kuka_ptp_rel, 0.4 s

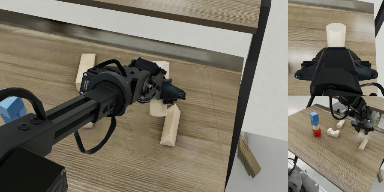R joints -11 8 27 -1 22 -14, 367 -73 76, 52 -11 -85, 2 -99 14, 29. Camera 6 -141 588, 56 14 -81, 25 -97 0

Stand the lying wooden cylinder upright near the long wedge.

PTP_REL {A1 7.12, A2 2.53, A3 4.64, A4 -0.54, A5 -22.43, A6 5.98}
GRIP(0.0)
